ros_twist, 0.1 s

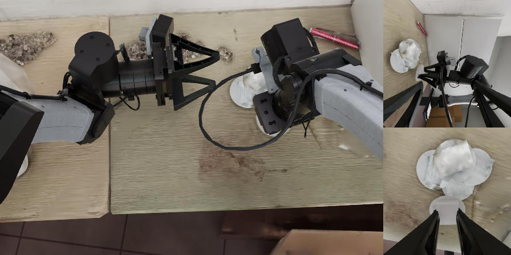R 329 -175 41, 18 6 -98, 35 -94 1, 34. L 367 -51 138, 11 -99 -1, 2 -1 100, 93. Camera -1 -12 839, 36 -1 -93, 0 -100 1

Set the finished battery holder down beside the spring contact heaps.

right_twist: {linear: {x: -0.001, y: 0.006, z: 0.087}, angular: {x: 0.21, y: -0.09, z: 0.04}}
right_gripper: {position: 0.024}
left_twist: {linear: {x: 0.000, y: 0.000, z: 0.000}, angular: {x: 0.00, y: 0.00, z: 0.00}}
left_gripper: {position: 0.092}
